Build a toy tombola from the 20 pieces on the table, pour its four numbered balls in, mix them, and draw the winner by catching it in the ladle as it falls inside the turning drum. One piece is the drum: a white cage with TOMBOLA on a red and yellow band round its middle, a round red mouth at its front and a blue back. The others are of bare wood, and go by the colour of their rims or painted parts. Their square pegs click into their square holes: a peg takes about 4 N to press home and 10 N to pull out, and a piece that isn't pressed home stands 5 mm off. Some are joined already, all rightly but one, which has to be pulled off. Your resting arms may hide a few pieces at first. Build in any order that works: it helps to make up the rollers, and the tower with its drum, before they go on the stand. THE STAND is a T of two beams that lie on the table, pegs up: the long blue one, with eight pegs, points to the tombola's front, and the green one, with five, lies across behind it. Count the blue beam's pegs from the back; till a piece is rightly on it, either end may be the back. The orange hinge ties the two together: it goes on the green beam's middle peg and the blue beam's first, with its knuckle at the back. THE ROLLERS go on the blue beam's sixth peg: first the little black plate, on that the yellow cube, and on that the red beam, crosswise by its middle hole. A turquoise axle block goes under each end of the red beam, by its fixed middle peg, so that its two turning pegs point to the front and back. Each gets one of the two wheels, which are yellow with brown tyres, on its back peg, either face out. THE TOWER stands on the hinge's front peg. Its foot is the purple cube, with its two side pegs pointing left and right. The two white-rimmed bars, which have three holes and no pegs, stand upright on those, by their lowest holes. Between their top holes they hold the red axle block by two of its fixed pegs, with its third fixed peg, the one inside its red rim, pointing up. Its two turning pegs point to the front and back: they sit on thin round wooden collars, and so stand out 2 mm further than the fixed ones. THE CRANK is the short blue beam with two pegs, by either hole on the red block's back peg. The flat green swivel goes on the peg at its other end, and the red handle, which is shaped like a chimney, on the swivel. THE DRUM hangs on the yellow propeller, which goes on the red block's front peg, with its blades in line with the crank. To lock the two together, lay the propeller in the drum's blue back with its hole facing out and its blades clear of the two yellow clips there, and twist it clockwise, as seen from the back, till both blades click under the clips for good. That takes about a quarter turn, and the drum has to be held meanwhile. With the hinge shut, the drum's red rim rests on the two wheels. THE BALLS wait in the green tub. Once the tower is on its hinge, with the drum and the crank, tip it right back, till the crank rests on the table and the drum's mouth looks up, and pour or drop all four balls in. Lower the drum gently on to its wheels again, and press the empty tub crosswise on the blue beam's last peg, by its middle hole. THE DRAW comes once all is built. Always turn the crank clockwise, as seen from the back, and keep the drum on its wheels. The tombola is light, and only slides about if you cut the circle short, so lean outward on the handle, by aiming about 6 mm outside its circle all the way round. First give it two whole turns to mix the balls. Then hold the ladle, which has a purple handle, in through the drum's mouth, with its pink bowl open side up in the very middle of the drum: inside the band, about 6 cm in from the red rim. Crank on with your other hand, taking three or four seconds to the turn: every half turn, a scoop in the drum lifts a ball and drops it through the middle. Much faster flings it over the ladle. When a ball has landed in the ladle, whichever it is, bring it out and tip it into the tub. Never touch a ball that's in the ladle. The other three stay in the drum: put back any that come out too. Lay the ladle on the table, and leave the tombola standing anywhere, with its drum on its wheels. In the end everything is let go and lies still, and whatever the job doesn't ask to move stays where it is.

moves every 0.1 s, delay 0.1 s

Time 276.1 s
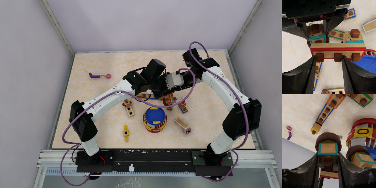C560 R532695370469592524533534412031 L523687361567569527516522404045

R497496501501499503490 L504505500499501500490
R497495502501499503490 L504508498
R497496501501499503490 L504507498
R497496501501499503490 L504508499
R498498500501499502490 L503507499
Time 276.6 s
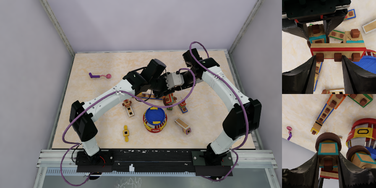C560 R532695370469592524533534412031 L524686361568569527516522404045

R499500499500499501490 L502507498500500500490
L502507498
L502507498
R498500499 L501507498
R498500499 L500507498
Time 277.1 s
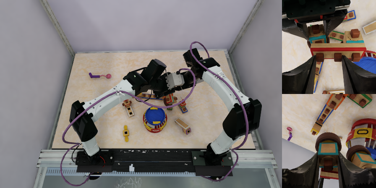C560 R532695370469592524532533411031 L524687361568568528516522404045

R497499499 L500506498
R496499499 L499505498
R496498498 L498504497
R496498498 L498504497
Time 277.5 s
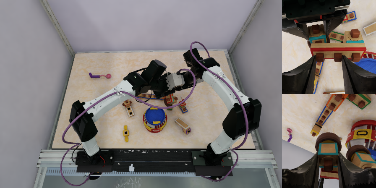C560 R533695370470593523532533411031 L525687361568567528517523404045

R496498499 L498504498
R496497499 L498503499
R496496500 L498502499
R496496500 L498502499
R496496500 L498501499
R496496500 L498501499
R496496500 L499501499
R496496500 L499502499
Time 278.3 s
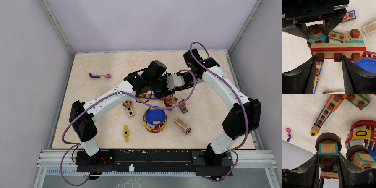C560 R533696370470593523533533411031 L525688361568568528516523404045

R497497500 L499502499
R497497500 L499502499
R497497500
R498497500
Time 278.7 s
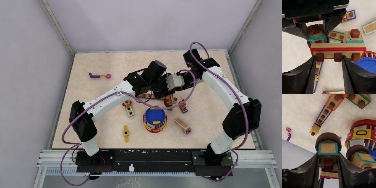C560 R533696370469592523533533411031 L524688361568568528516523404045

R498497500
R498497500
R499497500
R499497500
R499497500
R499498500
R499497500
R499497500
R499498500
R499498500
R499498500 L497499501
R499498500 L494497501498500500490
R499498500 L494496502
R499498500 L494493502
L497492503
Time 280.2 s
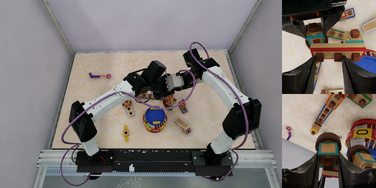C560 R532695370468592523533533412031 L523688360567569527516522404045

L499490504
R502499500 L501491505
R503500500 L503492505
R504500500 L506493506501501497490
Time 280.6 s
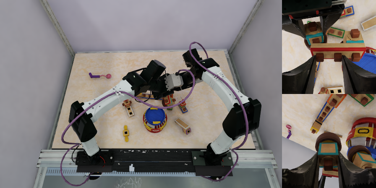C560 R531695370467592523533534412031 L522688360566570526516521404045

R504501500 L507494507501501497490
R504501500 L508495507
R504501500 L509496508501501497490
R503501500 L511496508501501497490
R503501500 L511497508501501497490
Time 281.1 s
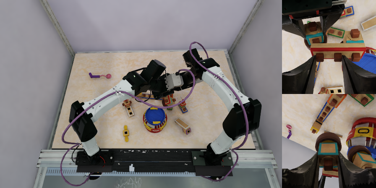C560 R531695370467591523533534412031 L523688360566570526516521404045

R502501500 L511498507501501497490
L510498507501501497490
L509498507501501497490
L509498507501501497490
L509498507501501497490
L509498507502501497490
L508498508502500497490
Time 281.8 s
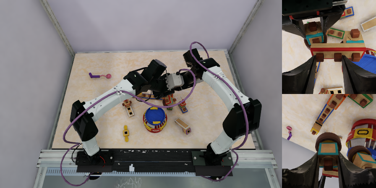C560 R532695370468592524533534412031 L523688360566570526516520403045

L508497507502500497490
R498499499 L507497507502500497490
L507497507502500497490
R498499499 L507497507502500497490
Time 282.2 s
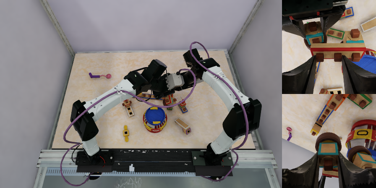C560 R532695370469592524533534412031 L524688360566570525516520403045

R498499499 L507497506502501497490
R498499499 L507496506502501497490
R498499499 L507496506502501497490
R498499499 L507496506502501497490
R498499499 L507496506502501497490
R498499499 L507496506502501497490
R498499499 L498496501501500499490
R498499499 L489496496500499500490
R498499499 L487492497501499499490
R498499499 L484488497502500499490
L486486500503500498490
R503500502 L489486503503500498490
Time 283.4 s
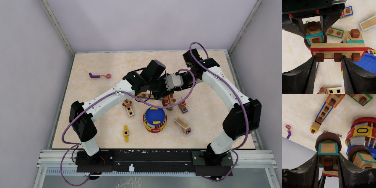C560 R531695370467592522533534412031 L522688359566570525516519403045

R504502503501501498490 L493488505503500498490
R505502503501502497490 L495490505504500499490
R505502503501502497490 L497491506504500499490
R505502503501502497490 L498491506504500499490
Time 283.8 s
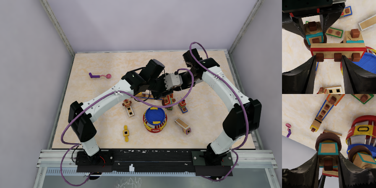C560 R531694369466591522533534412031 L522687359567570524516518403045

R505502503501501497490 L498491506504500499490
R505502503501501497490 L498491506504500499490
R504502503501501497490 L498491506504500499490
R504502503 L498491506504500499490
R504503502 L498491506504500499490
R504503501 L498491505503499499490
R503504501 L498492505503499499490
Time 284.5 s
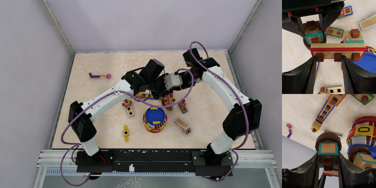C560 R531694370467591523533535412031 L522687359567570525515519403045

R503504501 L498492504503499498490
R503505500 L498492504502499499490
R503505500 L499493503
R503505500 L500493502
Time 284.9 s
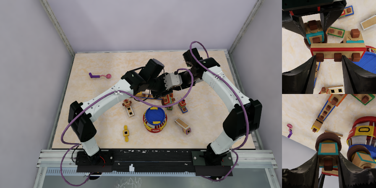C560 R531694370467591524533535412031 L522687360567570525515520403045

R503505500 L500494501
R503505500 L499496501
R503505501 L499497501
R503505500 L499498500
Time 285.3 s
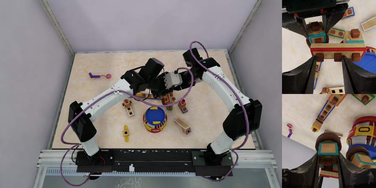C560 R531694370467591524533535412031 L522686361568569526516521403045

R503505500 L499498500
R503505500 L499498500
R502505500 L499498500
R502505500 L499498499
R501504500
